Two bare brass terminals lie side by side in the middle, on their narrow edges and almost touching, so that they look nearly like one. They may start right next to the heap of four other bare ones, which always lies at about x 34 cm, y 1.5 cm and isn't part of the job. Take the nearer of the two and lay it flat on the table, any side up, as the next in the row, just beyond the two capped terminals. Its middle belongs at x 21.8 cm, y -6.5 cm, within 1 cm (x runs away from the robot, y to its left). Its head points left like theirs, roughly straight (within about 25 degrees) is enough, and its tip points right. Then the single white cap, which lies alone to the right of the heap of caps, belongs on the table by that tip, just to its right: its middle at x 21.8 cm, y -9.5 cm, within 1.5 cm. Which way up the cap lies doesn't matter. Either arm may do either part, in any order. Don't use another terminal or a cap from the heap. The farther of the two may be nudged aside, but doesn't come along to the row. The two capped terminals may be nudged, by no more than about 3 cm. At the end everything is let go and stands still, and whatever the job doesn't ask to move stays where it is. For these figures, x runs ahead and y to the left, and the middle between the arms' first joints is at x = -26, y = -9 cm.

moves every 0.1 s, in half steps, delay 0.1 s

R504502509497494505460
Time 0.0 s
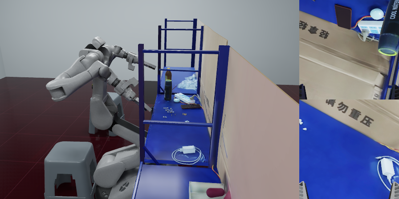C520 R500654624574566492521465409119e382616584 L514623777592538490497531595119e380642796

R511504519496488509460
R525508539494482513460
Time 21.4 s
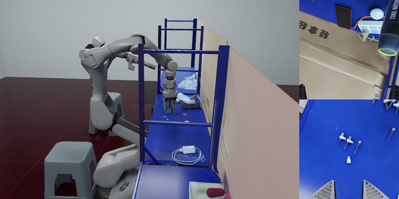C520 R536682681500600500595500532038e484561626 L514623777592538490497531595119e380642796

hold
hold
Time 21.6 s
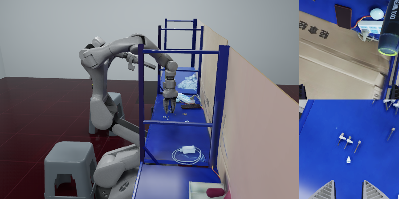C520 R536682681500600500595500532038e484561626 L514623777592538490497531595119e380642796

done
